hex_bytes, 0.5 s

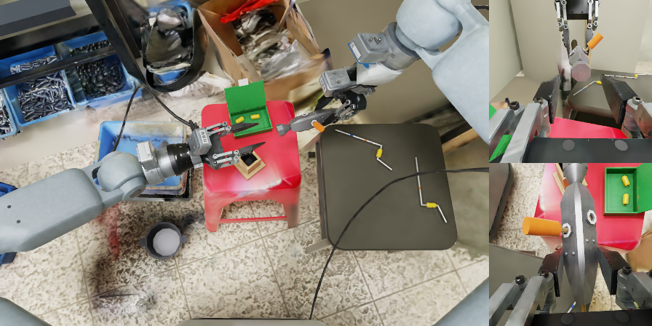R 157 721 339, -41 90 -14, -30 1 95, 35. L 17 715 297, 95 0 31, 31 0 -95, 44. Camera 1285, -1 95 31, 100 1 0

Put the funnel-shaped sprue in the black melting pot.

8BA80A81E8017FC804FFF8008008008008008008D2
